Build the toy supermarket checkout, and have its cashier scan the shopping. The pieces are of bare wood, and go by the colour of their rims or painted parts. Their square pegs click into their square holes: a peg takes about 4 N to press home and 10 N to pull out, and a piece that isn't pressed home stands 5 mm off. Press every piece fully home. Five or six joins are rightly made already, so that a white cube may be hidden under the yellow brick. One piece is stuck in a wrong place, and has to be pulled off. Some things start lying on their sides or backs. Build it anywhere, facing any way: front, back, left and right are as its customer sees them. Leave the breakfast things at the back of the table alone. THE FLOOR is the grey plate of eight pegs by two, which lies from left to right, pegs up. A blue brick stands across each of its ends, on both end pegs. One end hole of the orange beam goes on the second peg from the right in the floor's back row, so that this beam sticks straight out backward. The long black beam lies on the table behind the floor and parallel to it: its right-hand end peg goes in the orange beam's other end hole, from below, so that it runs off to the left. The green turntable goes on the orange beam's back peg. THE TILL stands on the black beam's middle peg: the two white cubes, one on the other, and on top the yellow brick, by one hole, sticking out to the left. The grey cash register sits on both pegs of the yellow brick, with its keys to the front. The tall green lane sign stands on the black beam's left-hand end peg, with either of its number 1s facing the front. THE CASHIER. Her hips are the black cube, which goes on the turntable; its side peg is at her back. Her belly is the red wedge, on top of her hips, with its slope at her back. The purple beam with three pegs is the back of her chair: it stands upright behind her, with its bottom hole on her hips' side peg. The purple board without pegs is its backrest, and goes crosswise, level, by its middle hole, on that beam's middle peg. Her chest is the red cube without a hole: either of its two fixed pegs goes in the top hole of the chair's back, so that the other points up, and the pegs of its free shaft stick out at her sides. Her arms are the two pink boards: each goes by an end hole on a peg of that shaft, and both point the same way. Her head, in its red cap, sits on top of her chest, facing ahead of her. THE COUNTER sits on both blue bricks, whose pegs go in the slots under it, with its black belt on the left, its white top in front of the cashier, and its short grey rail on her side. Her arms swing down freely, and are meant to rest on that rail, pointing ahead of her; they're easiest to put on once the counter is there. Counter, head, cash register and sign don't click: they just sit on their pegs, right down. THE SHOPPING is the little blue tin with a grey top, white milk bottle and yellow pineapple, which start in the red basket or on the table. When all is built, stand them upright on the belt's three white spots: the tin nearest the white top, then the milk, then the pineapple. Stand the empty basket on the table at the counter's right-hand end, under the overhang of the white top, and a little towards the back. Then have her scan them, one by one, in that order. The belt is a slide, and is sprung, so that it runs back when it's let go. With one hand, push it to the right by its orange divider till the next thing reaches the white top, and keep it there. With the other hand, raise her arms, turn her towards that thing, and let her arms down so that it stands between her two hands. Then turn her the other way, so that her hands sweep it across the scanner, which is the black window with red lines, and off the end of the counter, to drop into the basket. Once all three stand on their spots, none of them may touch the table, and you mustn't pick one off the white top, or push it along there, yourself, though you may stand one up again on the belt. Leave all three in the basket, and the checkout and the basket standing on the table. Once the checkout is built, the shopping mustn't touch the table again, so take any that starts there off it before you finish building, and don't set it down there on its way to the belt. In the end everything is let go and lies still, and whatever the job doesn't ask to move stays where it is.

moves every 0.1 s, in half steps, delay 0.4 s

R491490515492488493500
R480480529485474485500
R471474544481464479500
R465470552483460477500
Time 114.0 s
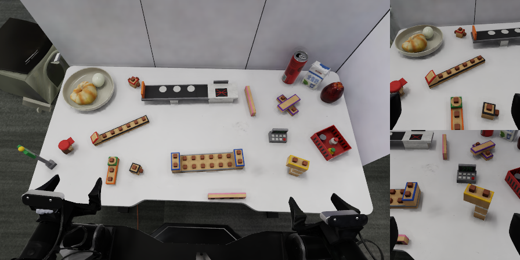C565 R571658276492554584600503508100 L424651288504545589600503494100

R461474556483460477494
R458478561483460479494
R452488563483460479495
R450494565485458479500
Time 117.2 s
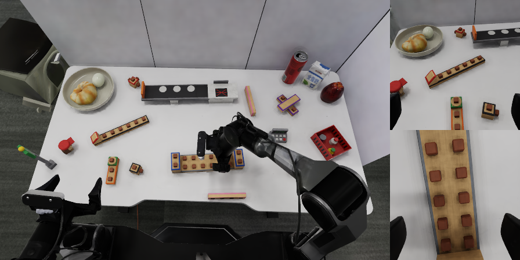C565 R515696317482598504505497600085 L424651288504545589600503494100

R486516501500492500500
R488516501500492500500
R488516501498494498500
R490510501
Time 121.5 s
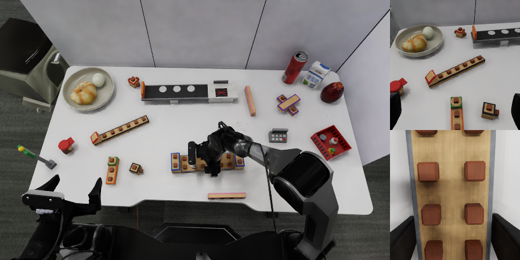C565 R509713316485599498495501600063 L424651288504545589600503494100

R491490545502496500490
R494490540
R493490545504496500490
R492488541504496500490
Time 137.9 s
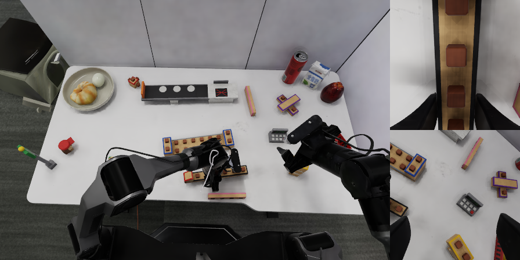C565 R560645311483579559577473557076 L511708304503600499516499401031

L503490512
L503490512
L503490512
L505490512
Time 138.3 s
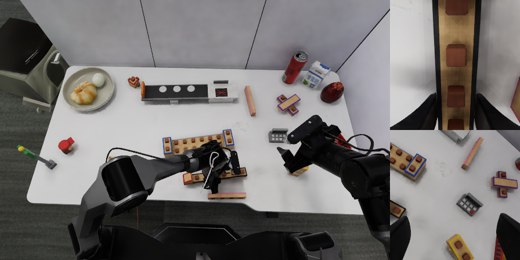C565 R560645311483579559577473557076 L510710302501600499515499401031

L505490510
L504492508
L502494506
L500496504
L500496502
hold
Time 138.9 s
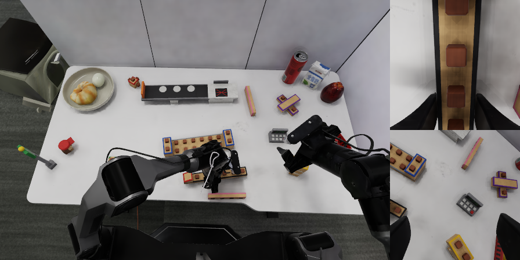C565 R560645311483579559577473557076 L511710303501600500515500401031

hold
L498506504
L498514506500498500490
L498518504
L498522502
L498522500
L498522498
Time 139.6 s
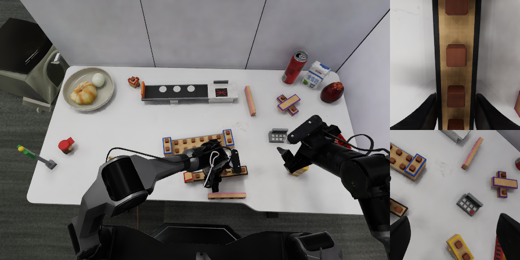C565 R560645311483579559577473557076 L511709304502600500515500401031

L496520496
L496518496
L494516496
L494514496
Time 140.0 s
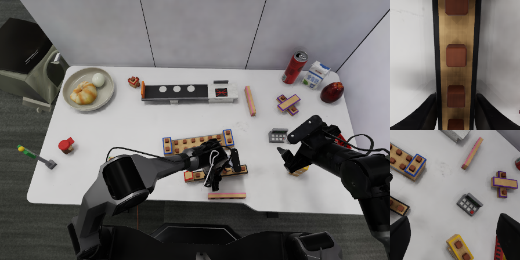C565 R560645311483579559577473557076 L511710305503600501516500401031

L494514496498500504515
L494514496498500504515
L496512496498500502512
L496508496
L498504498
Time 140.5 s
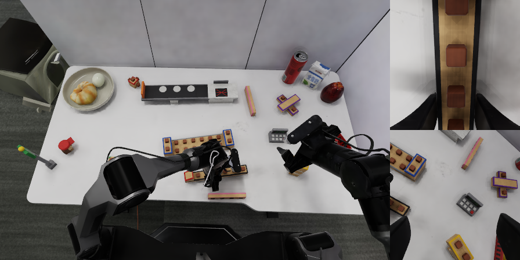C565 R560645311483579559577473557076 L511711305503600501516500401032

hold
L500486500
L500472500
L500446498
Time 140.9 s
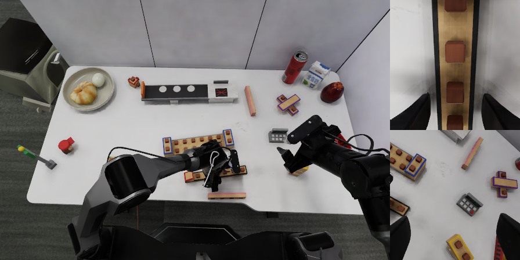C565 R560645311483579559577473557076 L511712305502600500516500401045

L504422498
L495410512504494494500
L484410527505488490500
L478420533505484490500
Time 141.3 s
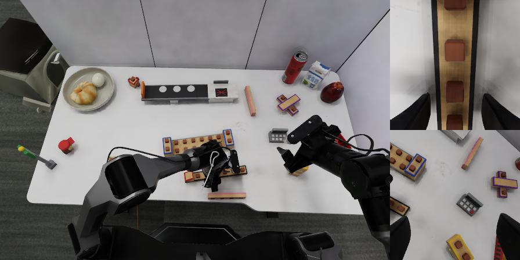C565 R560645311483579559577473557076 L510711305501600500516500401045

R480518507496488498496 L470422536505480490500
R459534515490476499500 L468420534507480488500
R447542517488470499500 L470424528505482488500
R437546518488466501493 L464426526505480488500
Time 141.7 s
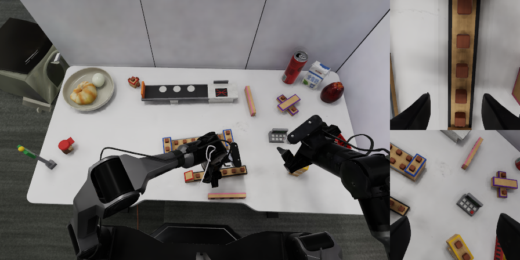C565 R560645311483579559577473557076 L510699307505600503519502402045

R431546514488466503494 L459426525505480490500
R435542512490468503500 L461430520505480490500
R432546508488466503494 L459428517505480490500
R430548506488464503494 L453426517505480488500
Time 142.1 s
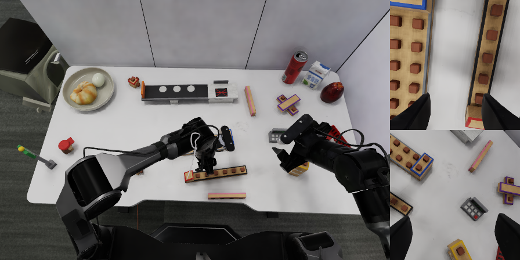C565 R556649313479581555571474565072 L505688314512599508529504404045

R434548506488466503500 L455432515505482490500
R432552502488466505494 L451430513505480488500
R428556500488466505494 L448430509507480488500
R432554498488468505500 L452434507505480488500
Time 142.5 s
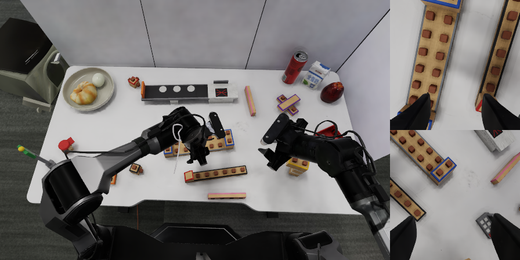C565 R547657315470584545558478579064 L500677319517598514539506408045

R431558492488468505494 L461460484497478488500
R429562490490468505494 L468486462489474487500
R431562488490468505500 L475502447485474487500
R433564484490468505495 L483506449485474485500
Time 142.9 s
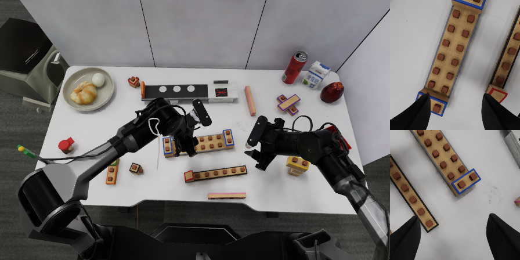C565 R537665316462586534542484589058 L492666322521596521549508413045

R435566480488468503495 L489504459487472483500
R434570476488468503500 L494504460487472483500
R453548481492478502500 L498500474491480487500
R457550479492480502500 L501500476489480487500
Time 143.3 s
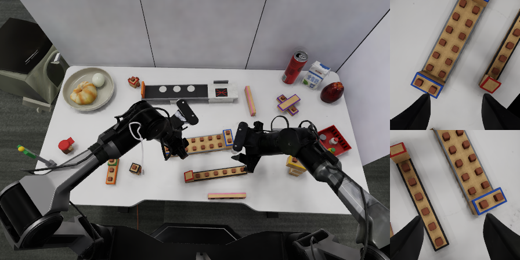C565 R528675315456587522526489596051 L485664317523595519561502421045

R452558475490478503500 L500502474489478487500
R446570467490472503500 L498504470487474485500
R458554472492480502500 L501500478491480487500
R464554470492480502500 L503500480491480487500
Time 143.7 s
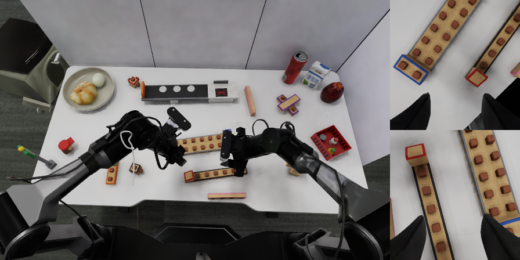C565 R520684313453588512511493599048 L483666312526595516570493429045

R462562466492480500500 L503502478489478487500
R457574459490474501500 L500506474487474487500
R468554466492482500500 L501502482489480489500
R481530477494490502500 L503504480487474487500
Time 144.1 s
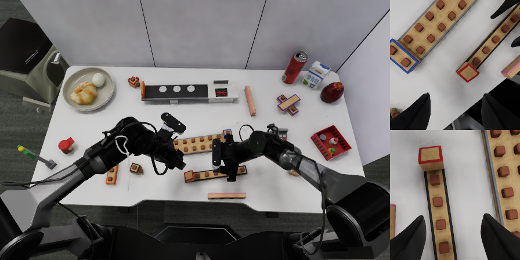C565 R514693309452588503500496600048 L483668308528595514577486438045

R489510487 L502508474483466485500
R493506488 L502512470479458483500
R493506488 L502514470479456481500
R495506488 L504512472479456483500
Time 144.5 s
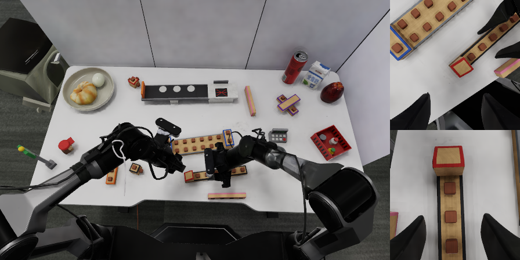C565 R509703305452588496489499599048 L482670305531595511584479449045

R495504490 L507512476477456483500
R498504492 L507512478477456483500
R498502494 L507512480477456483500
R498500494 L507510482477456485500
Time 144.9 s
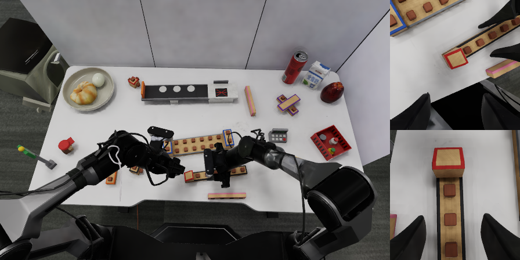C565 R508703305451587496488498599048 L481673301534594508590470468045

L507510484477456485500
L509510485477456487500
L509510487477456487500
L509510489477454487500
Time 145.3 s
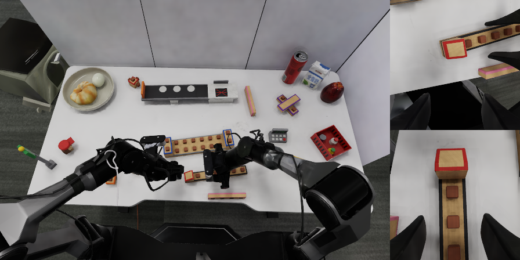C565 R508704305451587495488500599048 L481677296539592504592461498045

L507512492477454489500
L508512494477454489500
L508510496477454489500
L508510498477454489500
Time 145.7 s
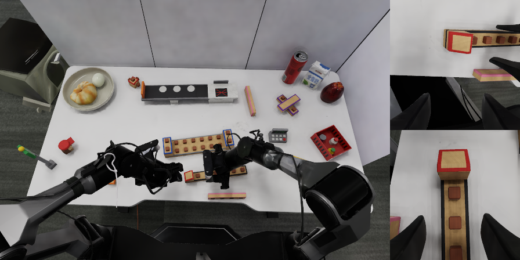C565 R508704304451587494488500599048 L481681294542591502588459525045

L508512500477454491500
L508514502475456491500
L508516502475456491500
L510516503476454493500
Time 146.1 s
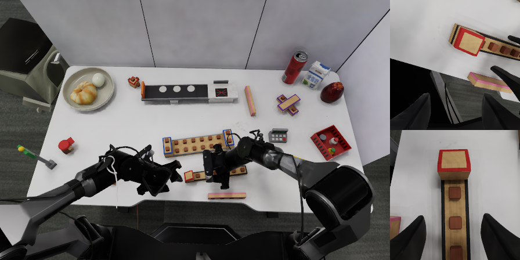C565 R508704304451587494488500599048 L481684293545589502576460551045

L510516503476454493500
L508518507476454493500
L508518507476454495500
L511518511476454495500
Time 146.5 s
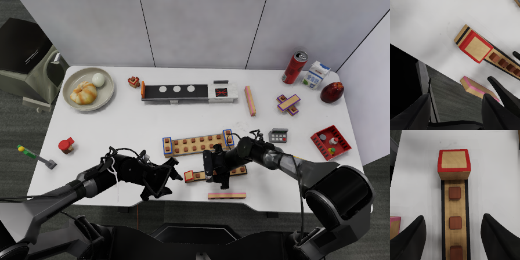C565 R508704304451587494488500599048 L482686293548588502560466572045

L511520513474454496500
L511520515476454495500
L511520517476454495500
L513522523476454495500
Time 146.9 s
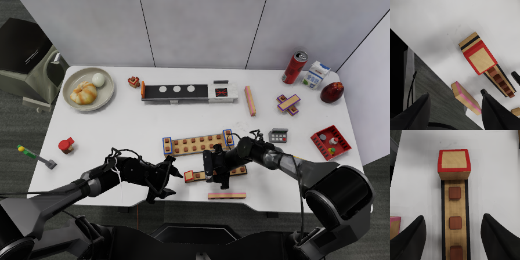C565 R508704304451587494488500599048 L483690295549587503539475589045

L513522523478458497500
L513514519484468497500
L513508521490474497500
L515504521492478496500
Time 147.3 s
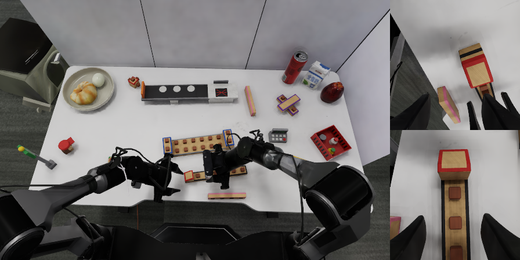C565 R508704304451587494488500599048 L484693297549587504516487598045

L515504521494480496500
L515504519494482496500
L515504519494484496500
L515504519492484496500
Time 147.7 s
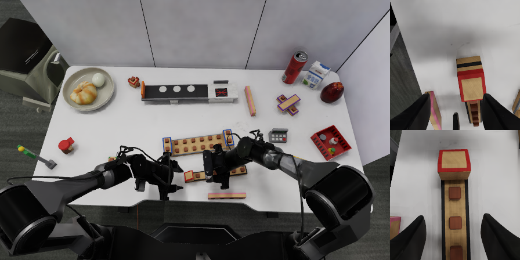C565 R508704304451587494488500599048 L485697300548588505499495600045

L513500513494488496500
L509496509498492498500
L508494506
L508494506
